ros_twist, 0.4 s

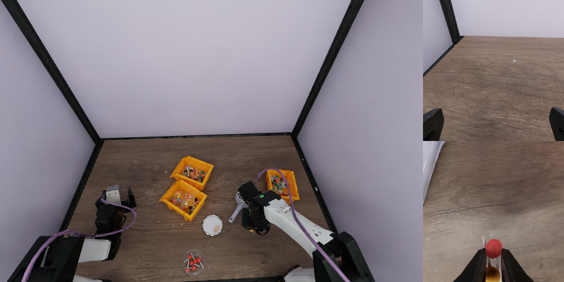R 213 -220 51, 6 -2 -100, -21 -98 1, 12. L 361 330 97, 95 20 -23, 20 -98 -5, 87. Camera -55 -30 873, 66 -5 -75, -5 -100 1

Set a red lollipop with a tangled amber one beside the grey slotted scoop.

right_twist: {linear: {x: 0.001, y: 0.001, z: -0.012}, angular: {x: 0.01, y: 0.00, z: 0.00}}
right_gripper: {position: 0.009}
left_twist: {linear: {x: 0.000, y: 0.000, z: 0.000}, angular: {x: 0.00, y: 0.00, z: 0.00}}
left_gripper: {position: 0.088}
